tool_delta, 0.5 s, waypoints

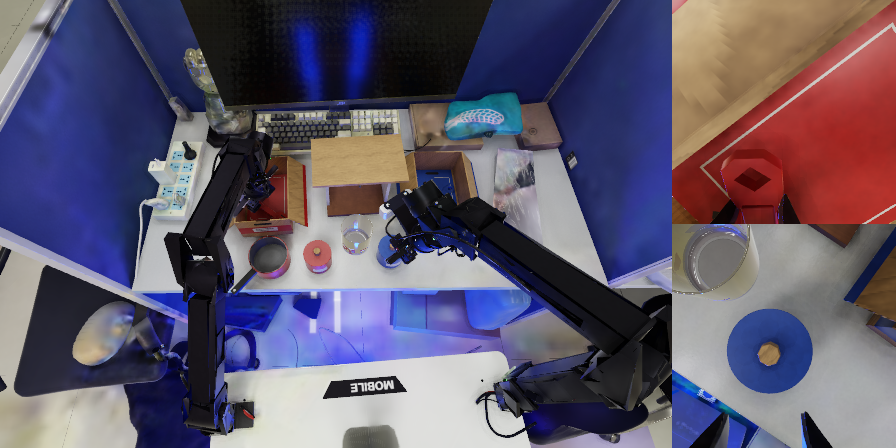R 146 695 291, -20 94 28, 81 0 59, 35. L -223 785 450, -17 98 11, 56 0 83, 17. Camera 833, -1 90 44, 100 2 0

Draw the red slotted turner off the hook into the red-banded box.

R502500529500505500501 L500500499500500500513
